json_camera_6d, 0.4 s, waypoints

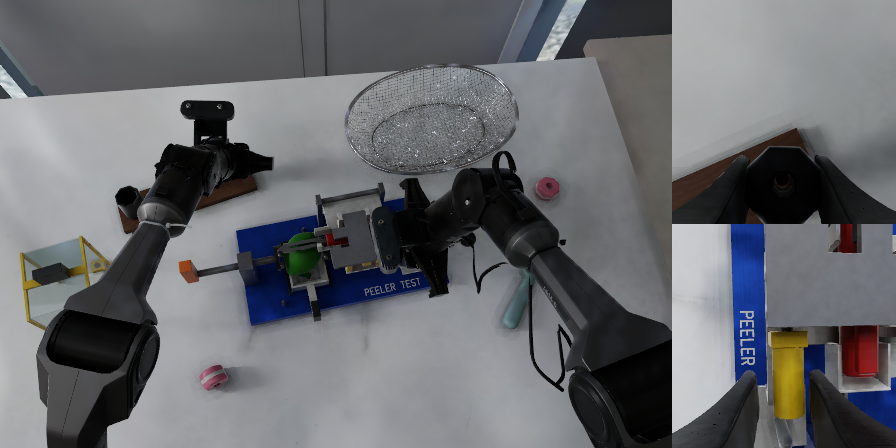R 93 41 832, -36 34 87, -21 -94 28, 28. L -176 -111 935, 3 -20 98, 100 5 -2, 36. Camera 893, 0 -41 -91
{"right": {"position": [0.093, 0.041, 0.832], "rotation": [-0.908, 0.079, -0.411, -0.207, -0.938, 0.278], "gripper": 0.028}, "left": {"position": [-0.176, -0.111, 0.935], "rotation": [0.047, -0.979, -0.197, 0.998, 0.052, -0.020], "gripper": 0.036}}

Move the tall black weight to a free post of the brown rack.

{"right": {"position": [0.091, 0.041, 0.834], "rotation": [-0.909, 0.076, -0.409, -0.202, -0.941, 0.272], "gripper": 0.027}, "left": {"position": [-0.177, -0.104, 0.958], "rotation": [0.049, -0.982, -0.185, 0.999, 0.052, -0.011], "gripper": 0.000}}
